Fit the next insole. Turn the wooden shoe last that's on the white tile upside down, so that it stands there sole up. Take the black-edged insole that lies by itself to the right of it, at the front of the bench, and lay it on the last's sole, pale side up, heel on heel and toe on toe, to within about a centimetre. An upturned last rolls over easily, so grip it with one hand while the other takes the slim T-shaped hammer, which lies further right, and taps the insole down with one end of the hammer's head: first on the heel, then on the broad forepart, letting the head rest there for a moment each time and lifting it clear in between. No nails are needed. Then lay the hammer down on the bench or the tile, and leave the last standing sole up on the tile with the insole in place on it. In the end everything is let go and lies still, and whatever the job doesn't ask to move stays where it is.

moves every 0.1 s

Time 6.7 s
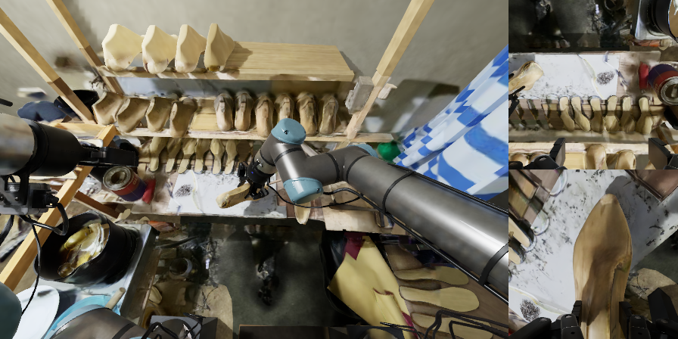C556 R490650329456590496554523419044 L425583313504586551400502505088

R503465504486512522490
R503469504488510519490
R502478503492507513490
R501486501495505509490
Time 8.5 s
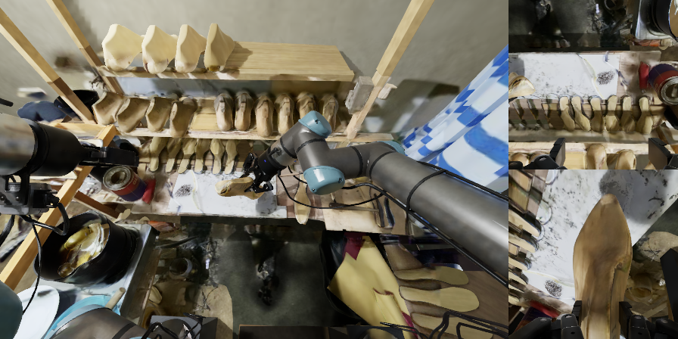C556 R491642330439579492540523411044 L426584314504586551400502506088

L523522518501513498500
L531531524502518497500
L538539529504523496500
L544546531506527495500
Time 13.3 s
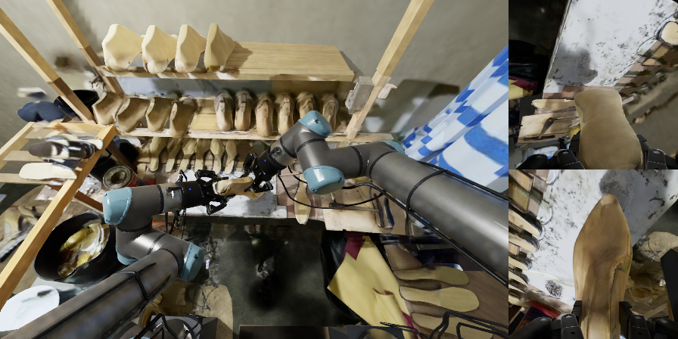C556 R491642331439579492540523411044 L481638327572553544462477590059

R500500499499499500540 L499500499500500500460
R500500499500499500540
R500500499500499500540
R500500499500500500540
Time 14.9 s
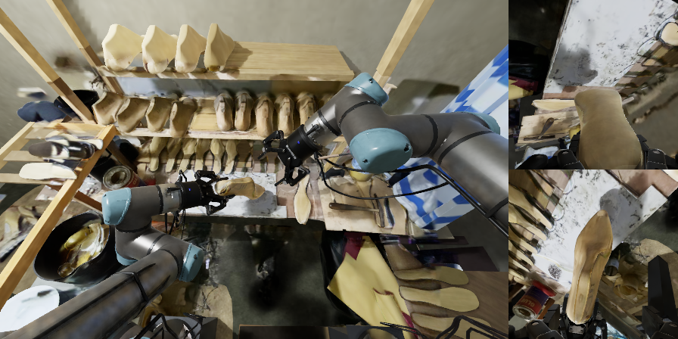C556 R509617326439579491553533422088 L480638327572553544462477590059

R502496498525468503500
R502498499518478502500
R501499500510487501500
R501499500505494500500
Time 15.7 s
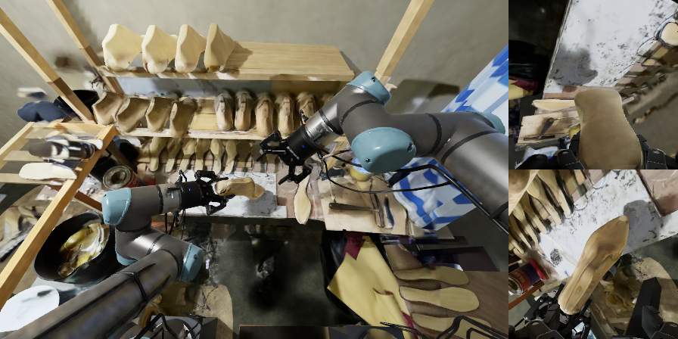C556 R509616326439579492568547443088 L480638327572553544462477590059

L500500500483488490490
L500500500467475479490
L500500500451464470490
L500500500441456463490
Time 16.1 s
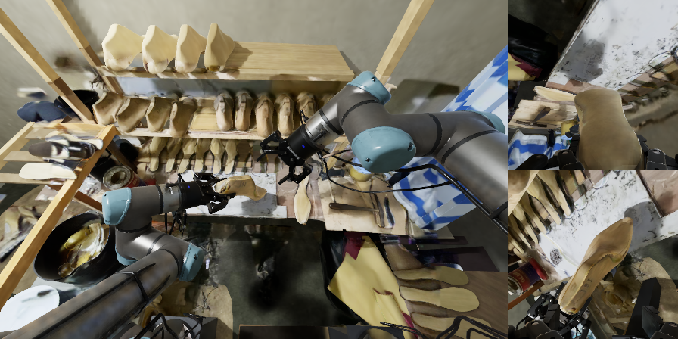C556 R509616326439579491568546443088 L480638327572553544446503584059

L500500500436452460490
L500500500433450458490
L500500500431449457490
L499500500429447456490
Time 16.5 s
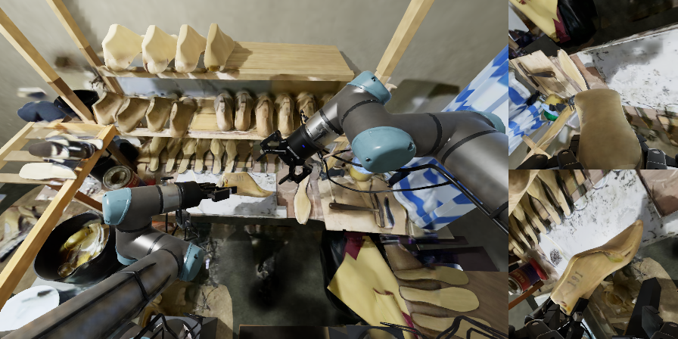C556 R509616326439579491568546443088 L480638327572553545431557544059

L499500500427446455490
L499500500425445454490
L499500500423443452490
L499500499421442451490
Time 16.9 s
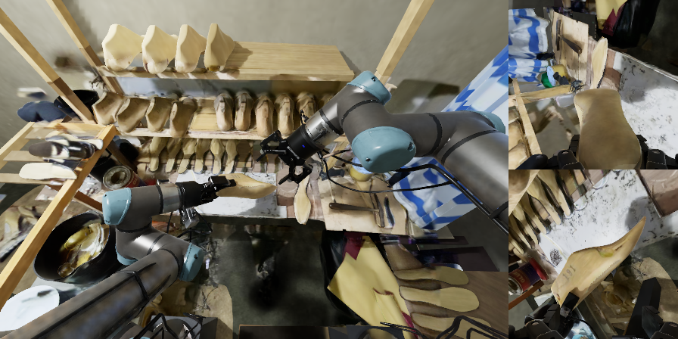C556 R510616326439579491568546443088 L480638327572553545449584482059

L500500499436453460490
L500500499451464469490
L500500499465474479490
L500501499479485487490
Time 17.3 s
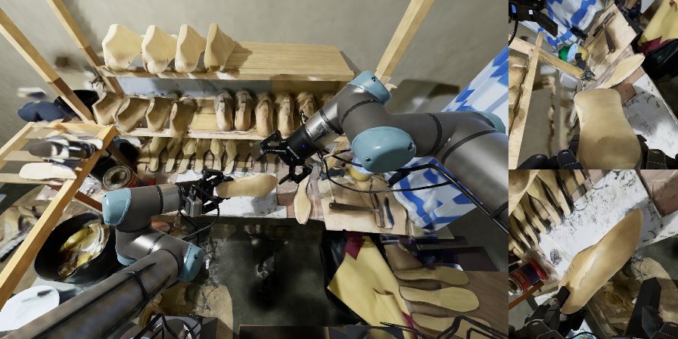C556 R509616326439579491568546443088 L480638327572553545484576437059

L500501499489492493490
L500500499495496497490
L500500499498498499490
hold
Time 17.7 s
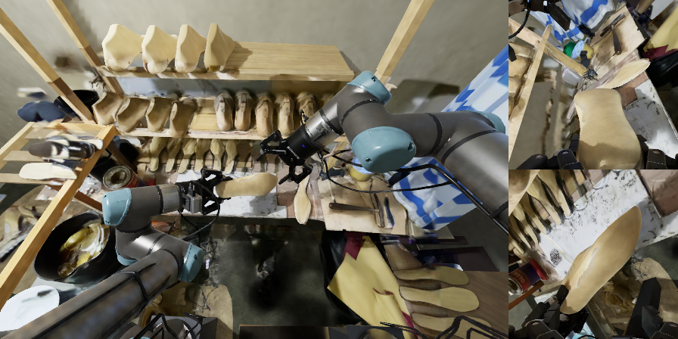C556 R509616326439579492568546443088 L480638327572553545490572431059

hold
hold
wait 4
L498509502493499498490
L493532506477495493490
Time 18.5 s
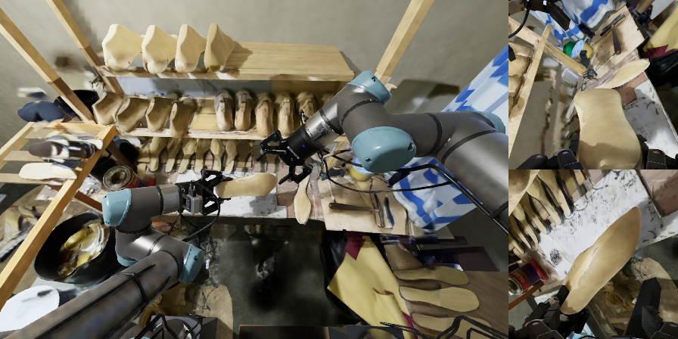C556 R509616326439579492568546443088 L480639326571554545491570429059

L484560509457489487490
L475581511439483481490
L470587510431479477490
L471575507439480479490
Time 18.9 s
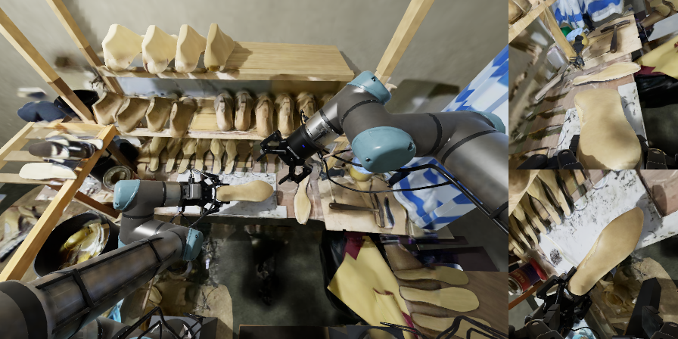C556 R509616326439579492568546443088 L476656328575560528507534406059

L478552505456485484490
L486531503473490490490
L492516502485494494490
L496508502493497497490
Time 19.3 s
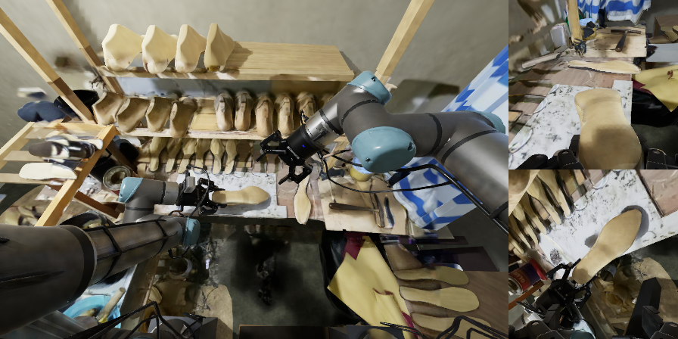C556 R509616326439579492568546443088 L472665329579559518519505402059

L498504501497498498490
L499502501
hold
hold
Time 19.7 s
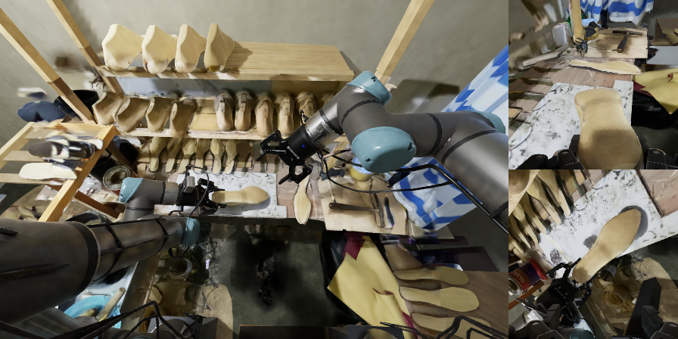C556 R509616326439579492568546443088 L471666329579558518520503402059

hold
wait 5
L500501500
L500502499499501501490
L500503499
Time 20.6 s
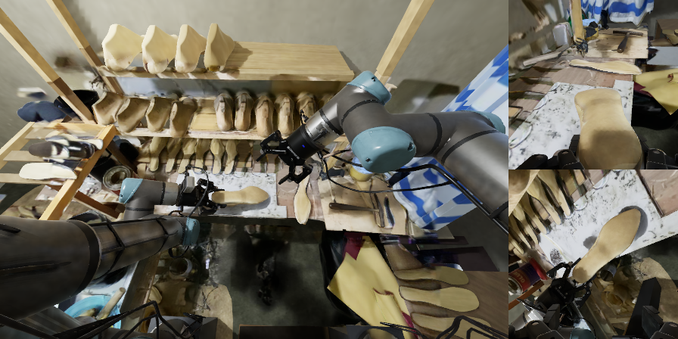C556 R509616326439579492568546443088 L471667329579558518521502402059

L500503499
L500503500
L501503500
L501503500
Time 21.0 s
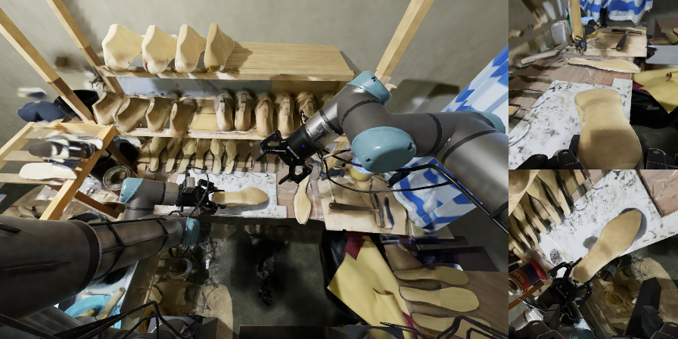C556 R509616326439579491568546443088 L471667329579559517520502402059

L501504500
L501504500
L501504499
L501505499
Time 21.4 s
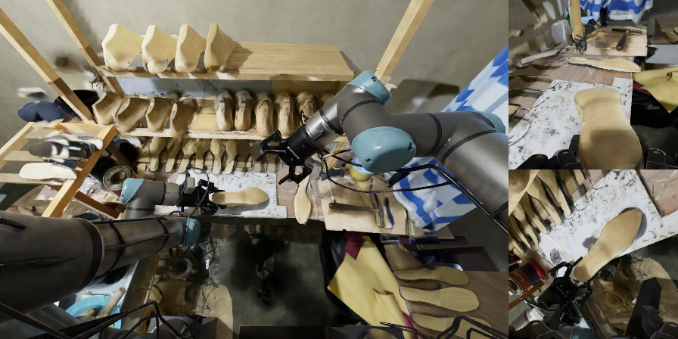C556 R509616326439579491568546443088 L471668329579559518520502402059

L501504499
L501504499
L501503500
hold
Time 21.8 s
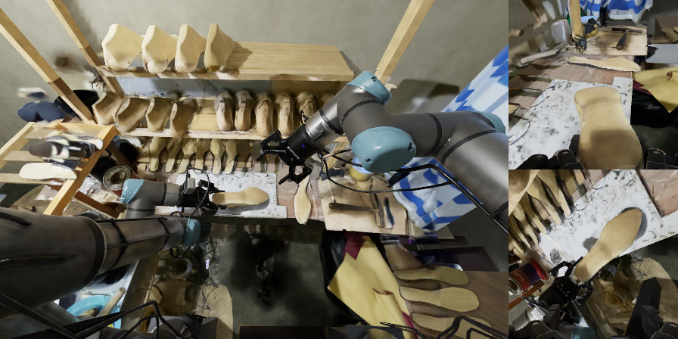C556 R509616326439579491568546443088 L471669329579559518520502402059

hold
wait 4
R504508502501499498500
R514531506503496493500
R531563512507490485500
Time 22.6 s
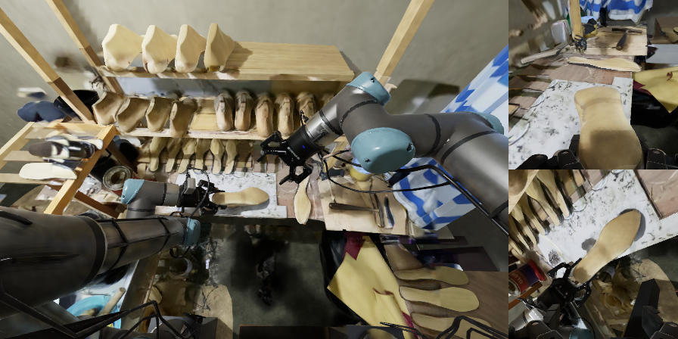C556 R511619326441580492570546445088 L471669329579559518520502402059

R550597516509484476500
R568624518511479468500
R557603514509482473500
R567609512509479470500
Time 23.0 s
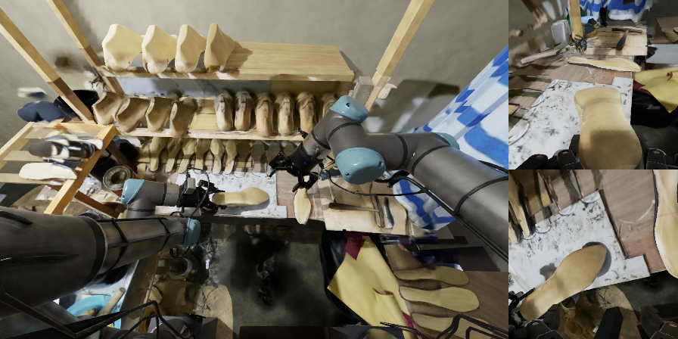C556 R524644330461592492585533459088 L471669329579559518520502402059

R573608508508477468500
R559584506506482475500
R563581503505481474500
R558570500503483476500
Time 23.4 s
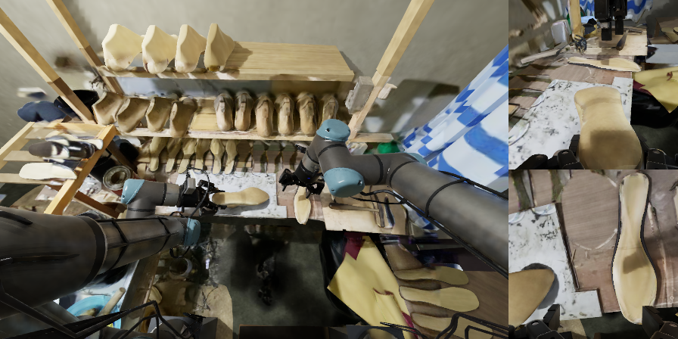C556 R539666332484599493596513476088 L471669329579559518520502402059

R549557499502485479500
R535540498501489485500
R521524499501493491500
R511513499500496495500
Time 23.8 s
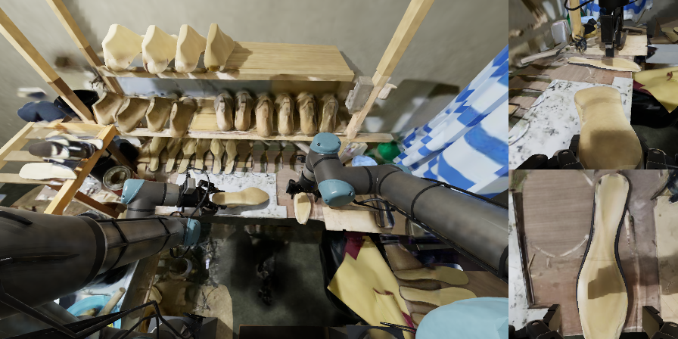C556 R549677332499600493599500485088 L471669329579559518520502402059

R505507500
R502504500
R501502500
hold
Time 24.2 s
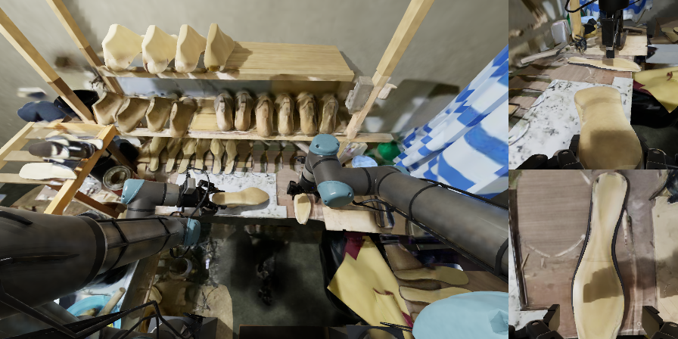C556 R550678332501600493599498487088 L471669329579559518520502402059

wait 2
R500511500
R500531499
R500540498
R500536497
R499525498
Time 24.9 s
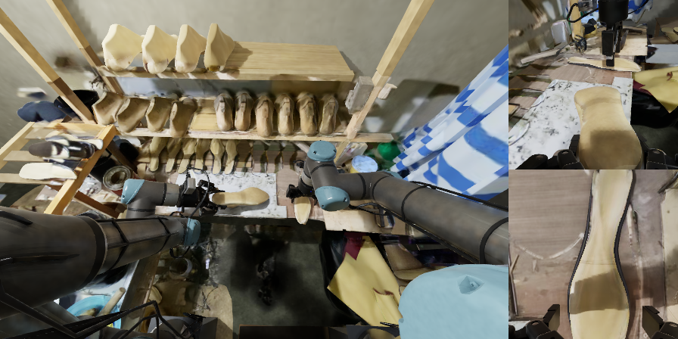C556 R550685332501600493599498487088 L471669329579559518520502402059

R499515498
R499507499
R500504499
R500502500
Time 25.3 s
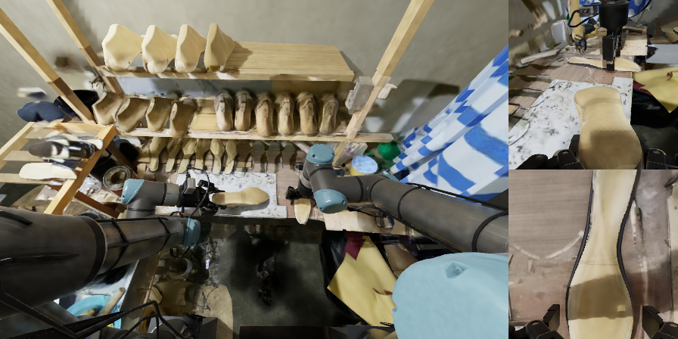C556 R550688331501600493599498487088 L471669329579559518520502402059

hold
hold
hold
R500500500500501499460
R500500500500501499460
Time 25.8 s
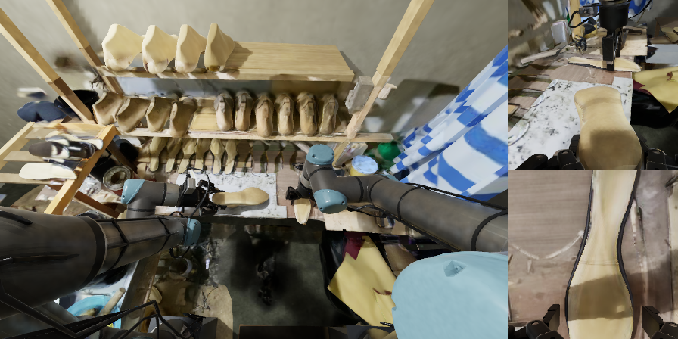C556 R550688331501600493599498487088 L471669329579559518520502402059

R500500500500501499460
hold
R500500501500500500460
R500500501500500500460
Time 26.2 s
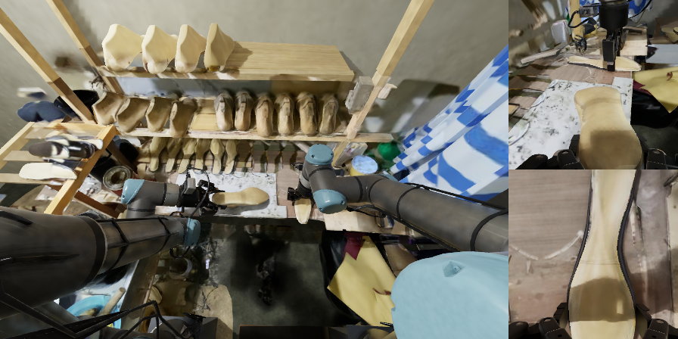C556 R550688331502600493599497486073 L471669329579559518520502402059

R500492500500500500460
R500484499500499500460
R499468490501495501490
R499454482502491503490
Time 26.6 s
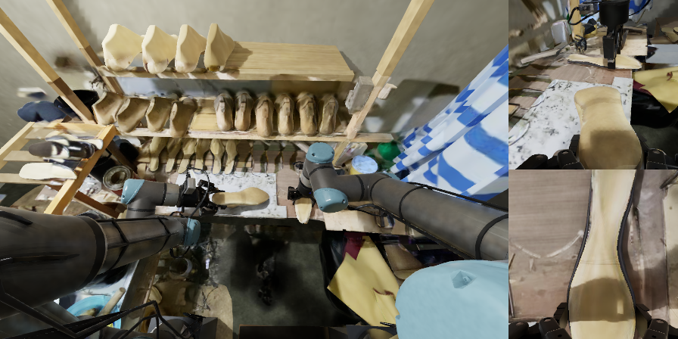C556 R550684331502600493599497487073 L471669329579559518520502402059

R499454477502489503490
R498459473502488504490
R500472479501471504490
R500482486501454504490
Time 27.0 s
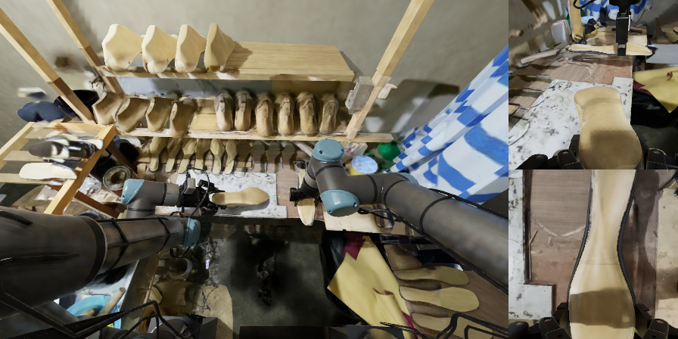C556 R549675325500600495600500501073 L471669329579559518520502402059

R500490492501438504490
R500495496501428504490
R500498498501423504490
R500499499501421504490
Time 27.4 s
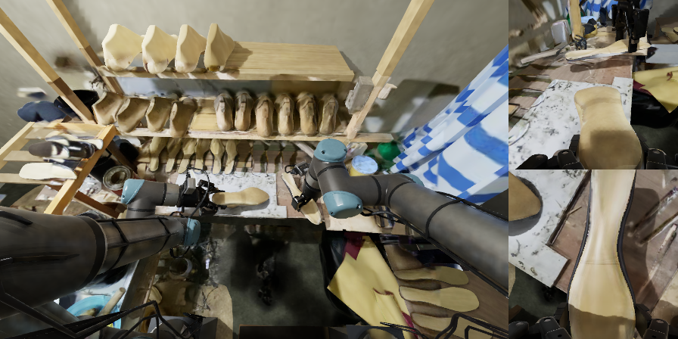C556 R549673324499600495584503554073 L471669329579559518520502402059

R500499499501420504490
R500499499501419504490
R501499499501438503490
R501500499500458502490
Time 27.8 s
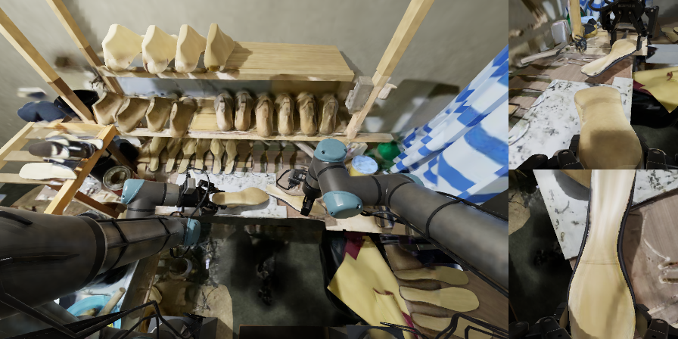C556 R549673324499600495536504593073 L471669329579559518520502402059

R501500499500476501490
R501500499500488501490
R500500500500494501490
hold
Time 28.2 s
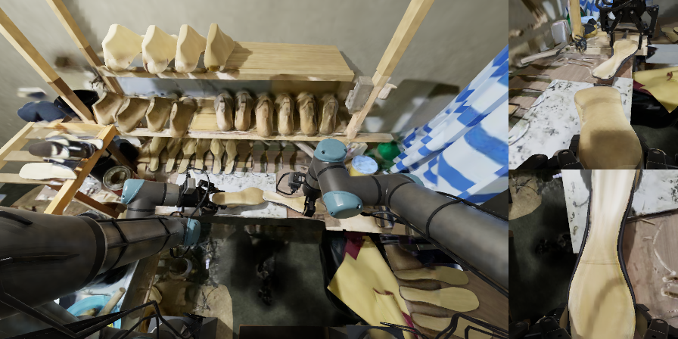C556 R549673324499600495521505598073 L471669329579559518520502402059

hold
hold
hold
hold
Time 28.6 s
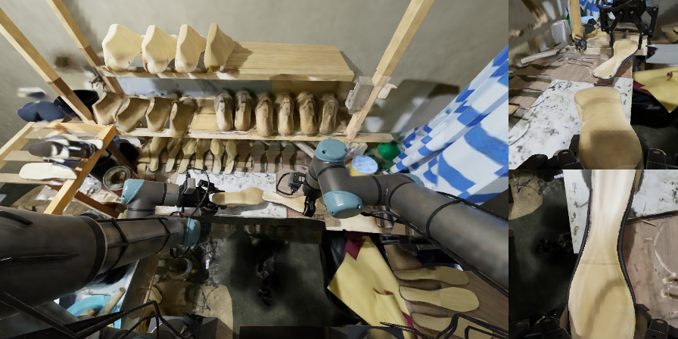C556 R549673324499600495520505598073 L471669329579559518520502402059

hold
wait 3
R490500503499497502490
R462500513498488509490
R423500524496476519490
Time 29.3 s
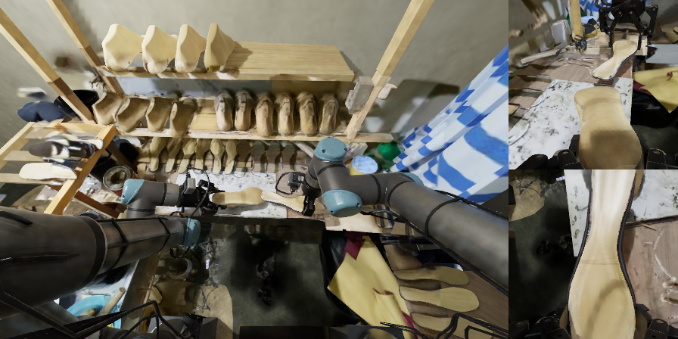C556 R546673325496600495517506598073 L471669329579559518520502402059

R384499531496464528490
R399499526496469525490
R384497525497466528490
R386496520497467528490
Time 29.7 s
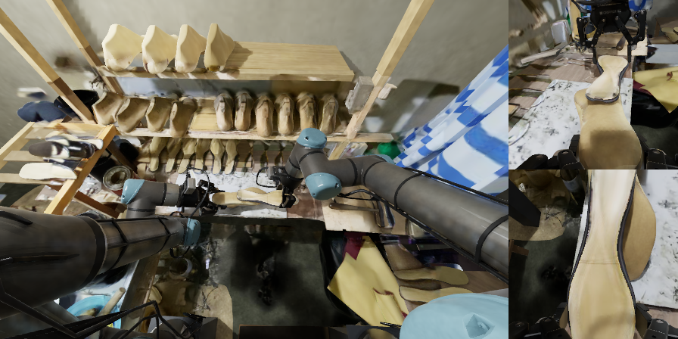C556 R521673332477597488488510599073 L471669329579559518520502402059

R399496515498471525490
R425497510499479519490
R453498505499487512490
R474499502500493506490
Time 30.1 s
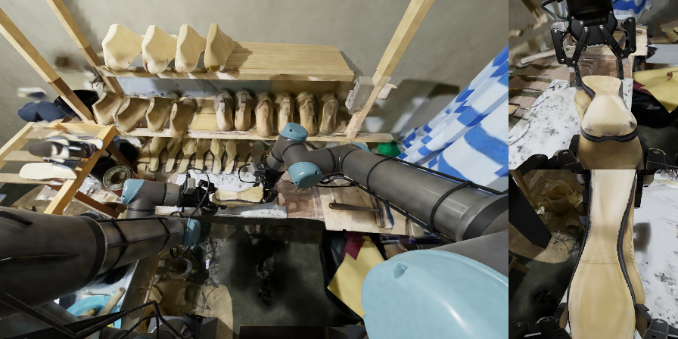C556 R502672335464591481468507594073 L471669329579559518520502402059

R487500501500497503490
R493500500
R497500500
R498500500
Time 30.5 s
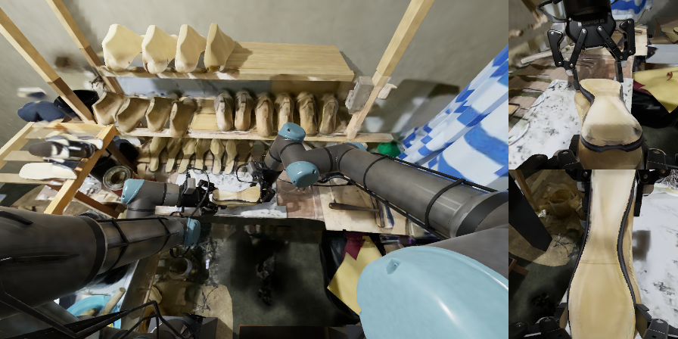C556 R500672335463591480466507594073 L471669329579559518520502402059

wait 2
R498501500
R498502500499499500490
R498503500
R498504500
R498504499499499501490
R498504499
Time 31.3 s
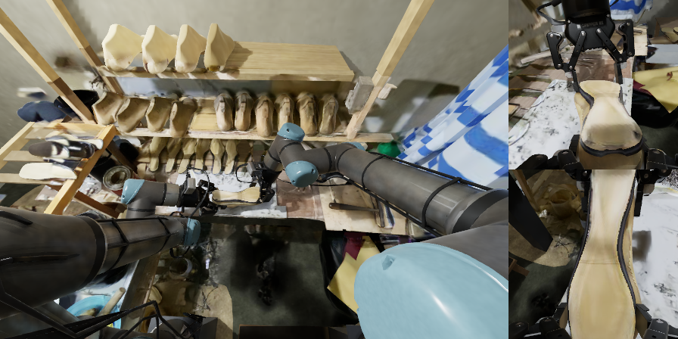C556 R499673335462590479465507594073 L471669329579559518520502402059

R498503499
R498504499
R498504499
R499504499
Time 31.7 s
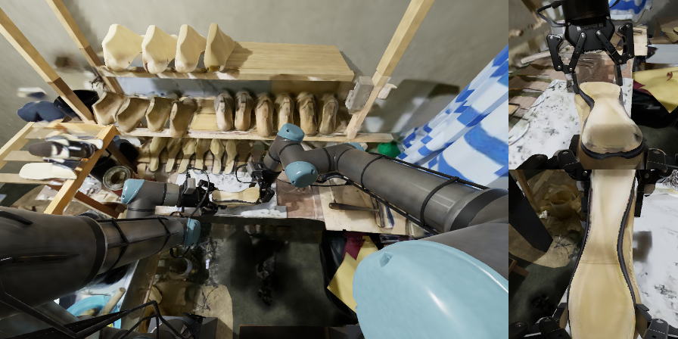C556 R499673335462590479465507593073 L471669329579559518520502402059

R499503499
R499502499
R499502499
hold
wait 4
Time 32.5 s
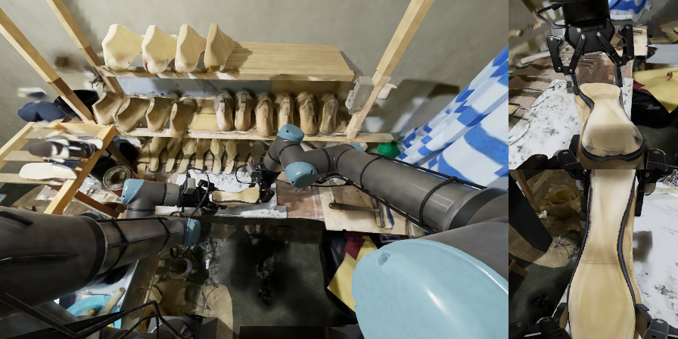C556 R498674335462590479465507593073 L471669329579559518520502402059

R500501499499500500515
R500501499499500500515
R500501499499500500515
R500501499499500500515
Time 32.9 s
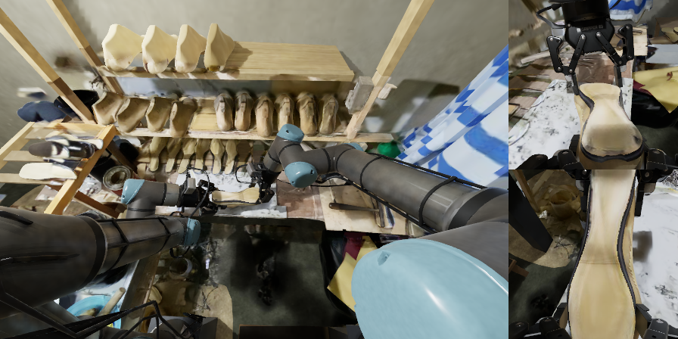C556 R498674335462590479465507593079 L471669329579559518520502402059

R503494499499500500515
R506486500
R513479496
R519474492
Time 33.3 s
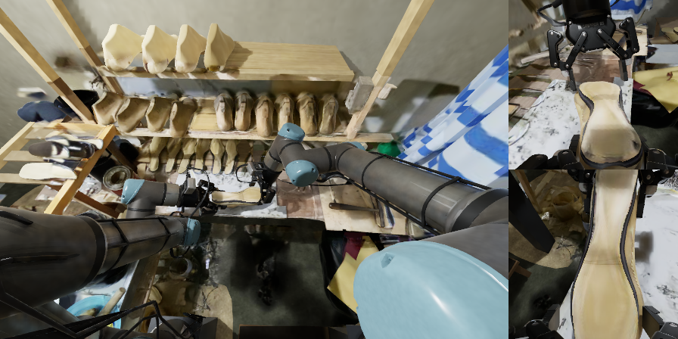C556 R499672334462590478465508593088 L471669329579559518520502402059

R531466482
R542460472
R553454469
R560450469
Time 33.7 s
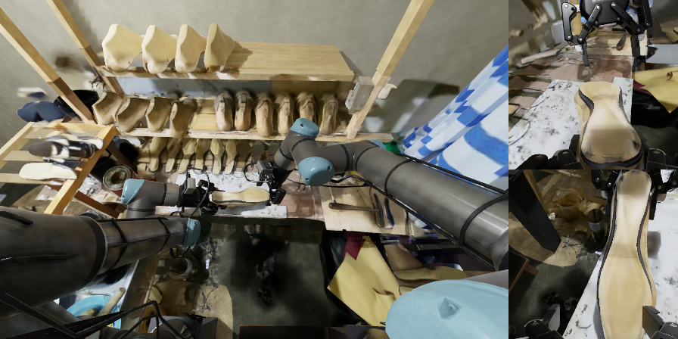C556 R508663329462590478465508593088 L471669329579559518520502402059

R557455474
R551461480
R536473487492521495500
R523483492483541490500
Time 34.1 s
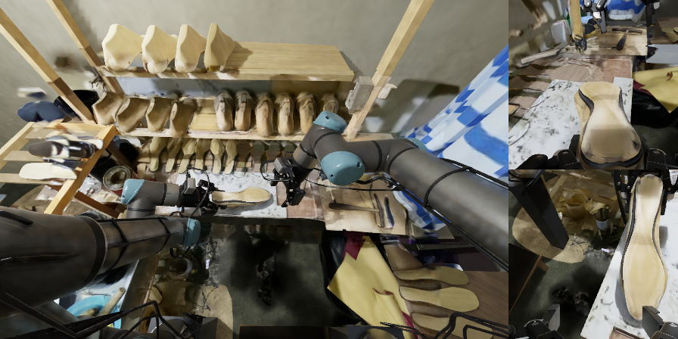C556 R520653324462590478469510595088 L471669329579559518520502402059

R513491496475559486500
R507495498470572483500
R504498499467578481500
R502498499466581480500
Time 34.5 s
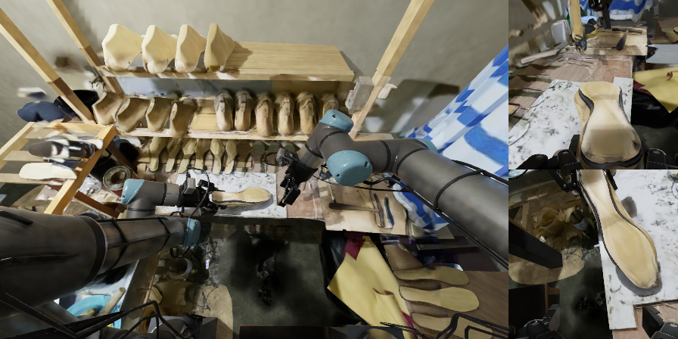C556 R522652323462590478524532591088 L471669329579559518520502402059

R501499500465583480500
R501499500464585480500
R501499500463586479500
R501499500462588479500
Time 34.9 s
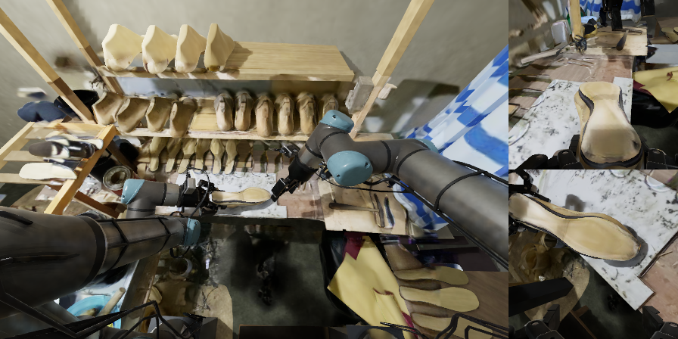C556 R523652323462590478577544547088 L471669329579559518520502402059

R501499500462590478500
R501499500461592478500
R501499500460594477500
R501499500459595477500
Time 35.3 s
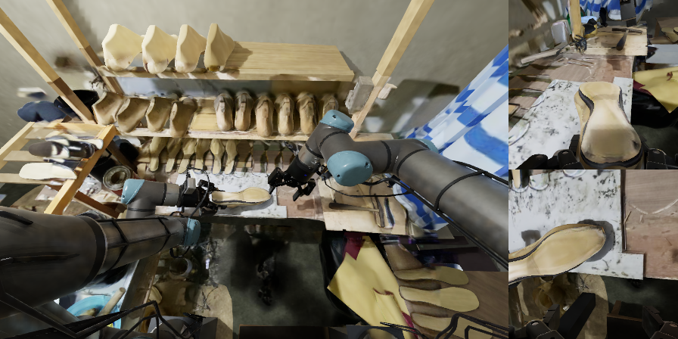C556 R523652323462590478592534480088 L471669329579559518520502402059

R501499500467577481500
R501499500475559486500
R501499500483540490500
R501499500490523494500
